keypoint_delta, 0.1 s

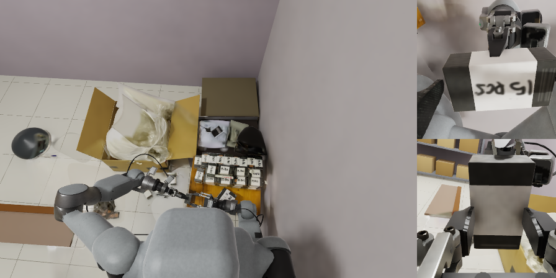R -112 1161 209, -97 4 22, 21 -20 96, 45. L -117 1159 209, 92 16 -35, 9 -97 -22, 100. Camera 1469, -1 90 43, 100 1 0

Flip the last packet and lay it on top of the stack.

R500500500503497514497504485 L501500500500504501501495499
